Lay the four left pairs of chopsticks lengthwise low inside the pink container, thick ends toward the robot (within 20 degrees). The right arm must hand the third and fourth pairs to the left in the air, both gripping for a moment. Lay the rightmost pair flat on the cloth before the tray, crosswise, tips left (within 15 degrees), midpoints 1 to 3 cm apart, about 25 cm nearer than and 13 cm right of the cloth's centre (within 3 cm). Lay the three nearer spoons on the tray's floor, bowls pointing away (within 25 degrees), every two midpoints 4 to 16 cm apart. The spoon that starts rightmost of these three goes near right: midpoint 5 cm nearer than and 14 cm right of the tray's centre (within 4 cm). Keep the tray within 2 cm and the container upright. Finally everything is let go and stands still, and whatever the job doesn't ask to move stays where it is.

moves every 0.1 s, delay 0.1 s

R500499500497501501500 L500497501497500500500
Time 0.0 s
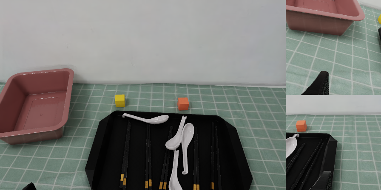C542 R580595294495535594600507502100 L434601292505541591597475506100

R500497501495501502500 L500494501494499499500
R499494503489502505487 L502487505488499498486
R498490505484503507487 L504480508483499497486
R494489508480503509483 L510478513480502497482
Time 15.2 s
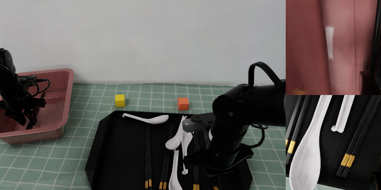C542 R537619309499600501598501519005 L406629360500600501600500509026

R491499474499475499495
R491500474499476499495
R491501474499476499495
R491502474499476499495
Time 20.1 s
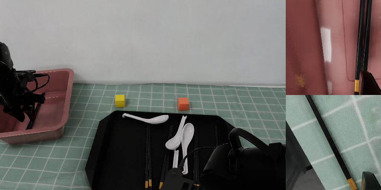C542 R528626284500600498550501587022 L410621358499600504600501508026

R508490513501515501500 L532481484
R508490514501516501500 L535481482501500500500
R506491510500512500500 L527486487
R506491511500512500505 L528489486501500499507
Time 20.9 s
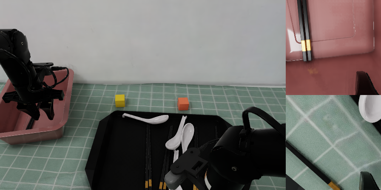C542 R533623291500600499574501567026 L430609348500600506600499506033

R507490512501513501500 L531500482
R508489514501515501500 L537500479498501500500
R506490511500512500500 L529500484
R506490511500512500505 L529501485499500500500
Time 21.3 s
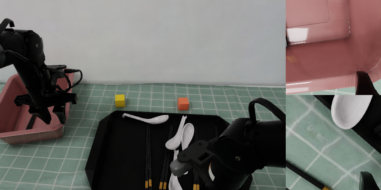C542 R535622294500600499583501556026 L440608343500600504600499504033

R507490512501513500505 L532503483498499500500
R508491513501515500500 L537504480498500500500
R507492510501512500500 L529504484
R507491511500512500500 L528504483499500500505
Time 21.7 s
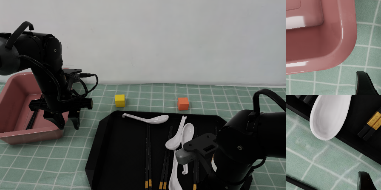C542 R536621297500600499590501543031 L451608338501600502600499503033

R508490512500513500500 L531505482499500500505
R509490513501515500500 L537507480
R507492510500512500500 L529506485
R507492510500512500505 L529506486
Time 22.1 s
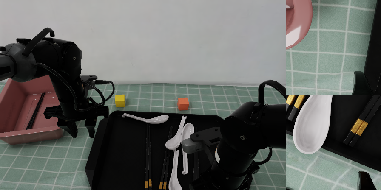C542 R539620300500600499596501528031 L463610331500600500600500501037

R508491512500513500505 L532506485500500500500
R509491513500516500500 L537507483
R508492510500512500500 L529506486
R508493509500512500500 L528508486
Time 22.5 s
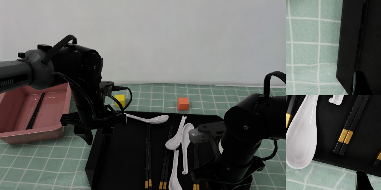C542 R540618303499600500599501516035 L472610327500600500600500500037

R509493510500513500500 L531511484500500500500
R509492512500516500500 L537512481
R507492510500512500500 L529512485
R507493509500511499500 L526512487499500501500
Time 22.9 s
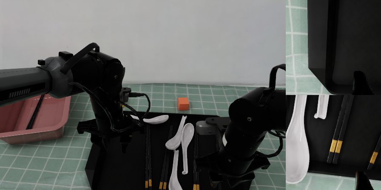C542 R542617306499600500600501501035 L482611322501600501600499499037

R508494508500510499500 L524511489
R508494508499510499500 L524509490
R507495507499509499500 L522507491
R506495506499507499500 L518506493
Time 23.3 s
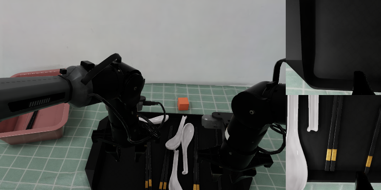C542 R544616308499600500600501490035 L490613318500600500600500499037

R505496505500506499500 L514506495
R505496505500505499505 L511506496500500500500
R505496504500504499505 L510506497
R505496504500504500500 L510506497
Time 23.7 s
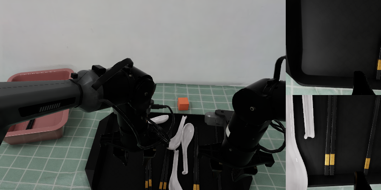C542 R544616309499600500599501484038 L494614316500600500600500498037

R505496504499504500500 L511506496
R505496504499504499500 L511506496
R504496504499503499500 L509505497
R503496502 L506505499
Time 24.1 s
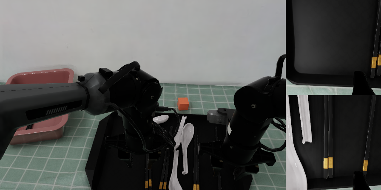C542 R545615310499600500598501481039 L496615315500600500600500498037

R503497502 L503504500
R503497502 L502504500
R503497502 L502504500
R502497501 L502504500
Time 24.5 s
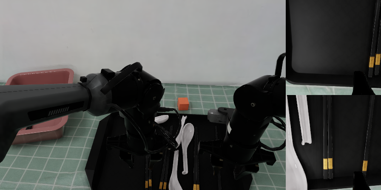C542 R545615310499600500598501480039 L497615314500600500600500498037

R501498500 L502504500
R501499500 L502503501
L501501501
hold
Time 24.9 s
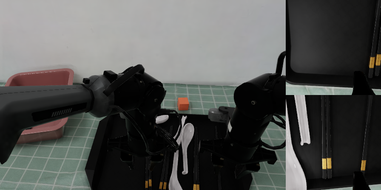C542 R546615310500600499598500479039 L497616314499600499600501499037

hold
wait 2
R501505506 L502505503
R502510511 L504511507
R504519521501499500488 L507521512499499500500
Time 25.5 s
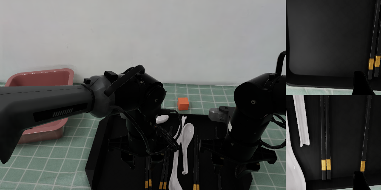C542 R547616311500600498598499478039 L498617315499600500600501499037

R505526527501498501488 L509529516
R504525528502498501493 L508527515
R503529526502498501494 L506529514500499500496
R501532525502498501494 L505531514
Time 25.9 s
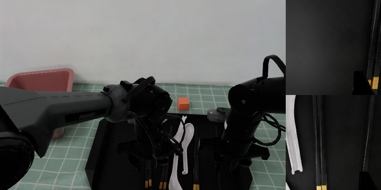C542 R549623317501600497598499479027 L501625318499600499600501499037

R500530519502498501500 L503527511
R499524512503498501500 L501521507
R498515507503498501500 L499513505
R498510504 L498510504
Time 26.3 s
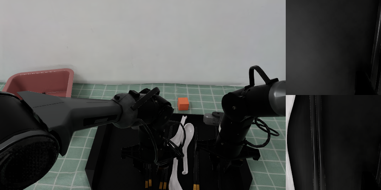C542 R549632322500600498598499479022 L503633320499600499600501499034

R500507501 L498509503
R500505499 L497509503
R500504499 L497509503
R500504499 L497509503
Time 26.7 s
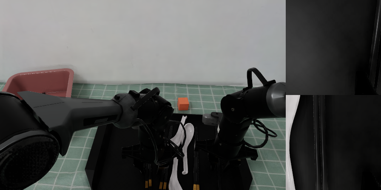C542 R549633323500600499598500480022 L503633321500600500600500499034

R500504499 L497509502
R500504499 L497509502
R500504499500499500478 L497509502500498500467
R500503499500499500478 L496508502500498500467
R499503499500500501491 L494509500498499501482
R498503498 L495508498498499502490
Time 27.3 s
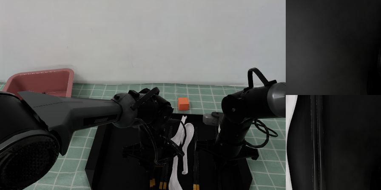C542 R549633323500600500598500480005 L504633322501600501600499499011

R498503498 L494508498498499502490
R499503498 L495508498498500501490
R499501500 L495506497
R499500501 L495504496497500502491
R500496506 L495499492496499502491
R501492510 L494493488494499502491
R502481512 L494484486495500502491
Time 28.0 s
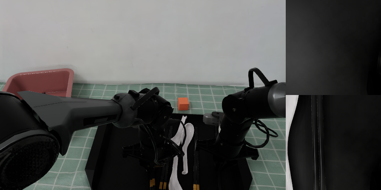C542 R549633324500600500598500480004 L504633322501600501600499500011

R502470510 L495473485496500501491
R501466505 L496469487499500501491
R500465502 L498465490501500500491
R500473501 L500472493
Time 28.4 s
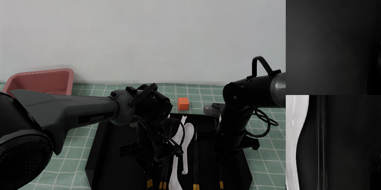C542 R550627327500600500598500482005 L502629320499600499600501501011

R500482500 L500480493
R500487500 L500485494
R500489500 L500486495
R499489501 L500486495
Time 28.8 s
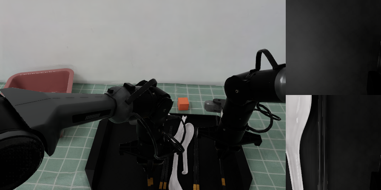C542 R550624327500600500598500482004 L502627319500600499600500501011

R499489501 L500486495
R499491501 L500489496
R500494500 L500493498
R500497500 L500497499
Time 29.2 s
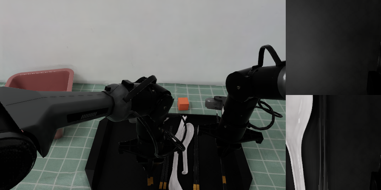C542 R550622328500600500598500481004 L502624318500600499600500500011

hold
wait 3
R497500497500497500496 L494497504
R495500494500494500496 L487493507501499500491
R491500489500489500496 L475489512502499500491
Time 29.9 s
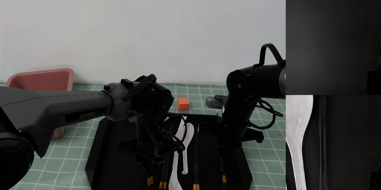C542 R550621328500600500598500481004 L502623318500600500600500500011

R488500484500485499496 L465487516
R486501482500484499496 L462487517502500500491
R486501482500483499496 L461486518
R486501482500483500496 L461486517502500500491
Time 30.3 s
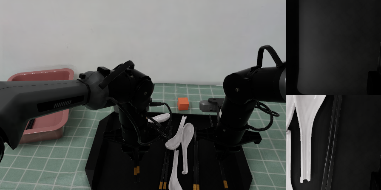C542 R546620323500600500600500497004 L491617324501600502600499502011

R486501482500482500496 L460486518
R489502487500486500496 L470490512
R489502487500486500496 L470491512501501500491
R487502486500485500496 L467489513
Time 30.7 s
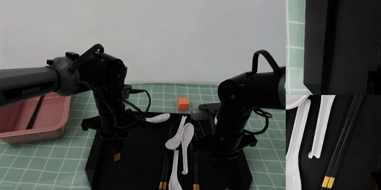C542 R543620319500600499599500511004 L481613329501600504600498503011

R486501484500484500496 L463487515501500500491
R488501487501487500496 L471490512
R489501486501487500496 L471490513501500499491
R488502485501485500496 L469489516502500499491
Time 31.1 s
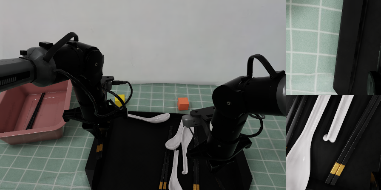C542 R539619314500600499597500525004 L470609332501600505600499504011

R486502484500483500496 L464486520503500499491
R489502488501487500496 L473489515
R489502488501487500496 L473492515
R488502485501485500496 L470494517502500499491
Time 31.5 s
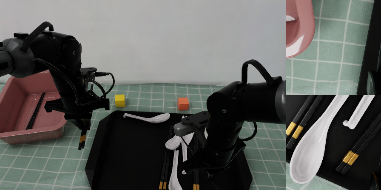C542 R536619310501600499592500539004 L460606337500600507600499505011

R486502484500483500496 L464495520503500499491
R489502488500487500496 L472497516
R489502488501487501496 L472499516502500500491
R488502485501485501496 L469500518502500500491
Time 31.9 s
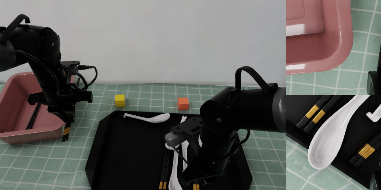C542 R532619306501600499585500553004 L449604342500600510600500505011

R487503483500483500496 L464502521502500500491
R489503487500487500496 L471504517
R489503487501487500496 L471504516501500500491
R488503485501486500496 L469504518502500500491
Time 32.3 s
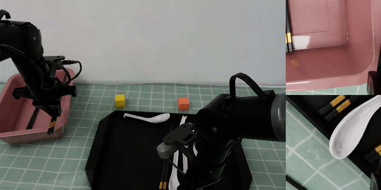C542 R529619302501600499576500564004 L438603347499599512600501506011

R487503483500484500496 L464504521502500500491
R490503487500486500496 L471504517
R489502487501486501496 L470505517502499500491
R488502484501484501496 L467507518
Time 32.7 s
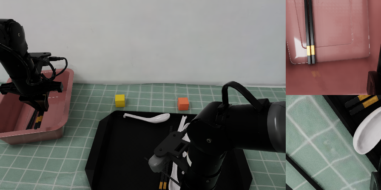C542 R526619298501600499566500575004 L428603352497599514600502507011

R486503483501483500496 L465508521
R484504481500481500496 L465518519499499499491
R484506481500480500496 L470528516497499499491
R486506483500482500496 L477531512496500499491
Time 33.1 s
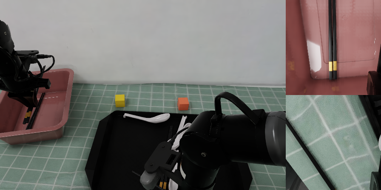C542 R522619293501600499552500586004 L417606358497599515600502508011

R487510485500482500496 L484537509494500498491
R487515486500482500496 L488540508493499498491
R488517487500482500496 L491541507493499498491
R492515490500487500496 L494530505495499498491
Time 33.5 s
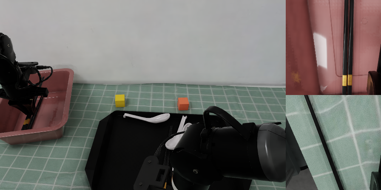C542 R518620288501600499535500594004 L412618360497600508600502509011

R493518490500486500496 L494525503496500498491
R492520489500485500496 L494523503496500498491
R492521488500484500496 L495522503496500498491
R494516490500488500496 L496517502497499498491
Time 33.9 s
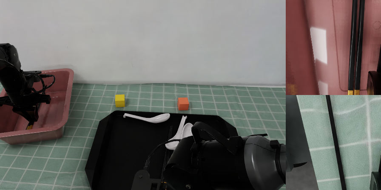C542 R515624286501600499520501598004 L411626361498600503600502509011

R496515492500491500496 L498511501
R497515493500492499496 L498508501
R497516494500492499496 L498507501
R497515494500493499496 L498507501
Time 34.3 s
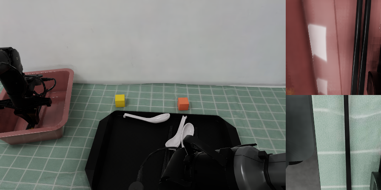C542 R513627284500600499511501599004 L410628361498600501600502509011

R498513494500494500496 L498507501
R499514495500495500496 L498507501
R500515496500496499496 L498507501
R500513496500497499496 L499507501
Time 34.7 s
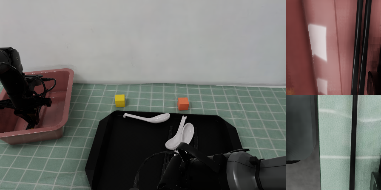C542 R513630283500600499506501600004 L410628361499600500600501509011

R501510496 L499505501499500499517
R501508497 L499503501500500499517
R501507497 L500501501500501500512
R501507497
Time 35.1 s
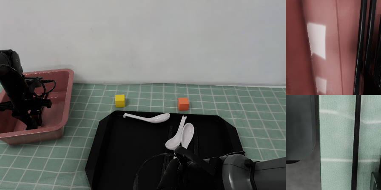C542 R512631283500600499506501600004 L410630361500600500600500510026

R501507497
R501505498
R501503499500499500514
R500501499500499500511
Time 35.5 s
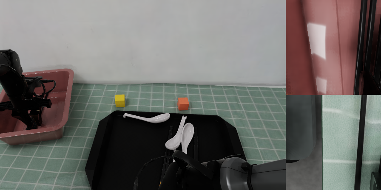C542 R513632282501600499504501600006 L410630361500600500600500510026

R500501499500500500507
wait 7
R501493501 L501493498501500499500
R501487501500502500500 L502487497502500499500
R502477504500508500500 L511474489504500497500
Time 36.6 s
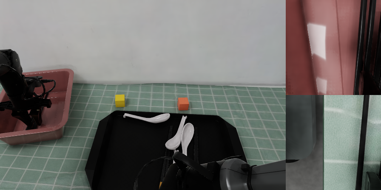C542 R513633282501600499504501600015 L410630361500600500600500509026

R502469506500513500500 L521462482505501495500
R501470509500516501509 L527462478505501493506
R502474511500518501509 L530467478505502492506
R503478512500518500500 L533472477505502491500
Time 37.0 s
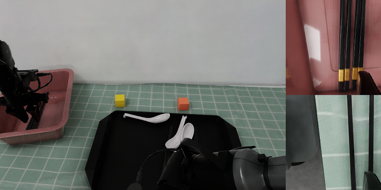C542 R513626283500600499516501599021 L415619355504600503600495509030

R503484509500513500500 L525482485503501494500
R503486510500512500500 L526485484504501494500
R504486512500514500500 L529487480504501493500
R504485514500516501500 L534485475505502492500
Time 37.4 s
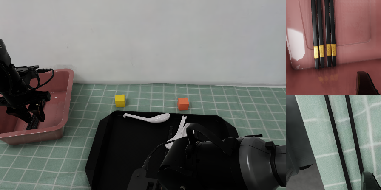C542 R514622285501600499531501595023 L422613348511599506599488507032

R503487511501512501500 L526488483505501494500
R503489512501512501507 L527489483505501494505
R504490515501514500507 L530490480505501493505
R505490518501517500500 L535489475506502492500
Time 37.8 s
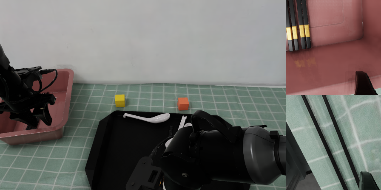C542 R514621288500600499545501589028 L431609342518598510598482505035

R504491515500512500500 L527491482505501494500
R505493515500512500500 L526491482505501494500
R506494516500513500500 L529490479505501494500
R506494517500516500500 L534489474505501493500
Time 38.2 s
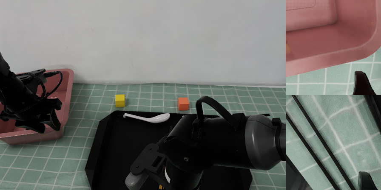C542 R515619293499600499557501582029 L439606334524596514597475502036

R505495513500512499500 L527491481504501494500
R505495514500513499506 L526491481505500493500
R507495517500516499506 L529491478505500493500
R507495518500517499500 L531491477505501493500
